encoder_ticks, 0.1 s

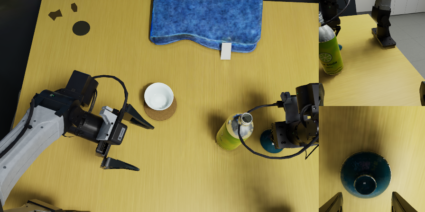R joints 5 79 47 -47 0 -2, 253 -286 63, 19 2 -98, 13 -99 0, 48. L joints -16 83 51 -55 76 87, 178 88 191, -26 -93 -24, -96 27 1, 97. Camera 30 49 845, 35 0 -94, 4 -100 1
2110,2945,2579,1513,2047,2024,48,1861,2996,2632,1418,2911,3034,97

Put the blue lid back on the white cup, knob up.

2112,2989,2538,1592,2044,2021,48,1861,2996,2632,1418,2911,3034,98
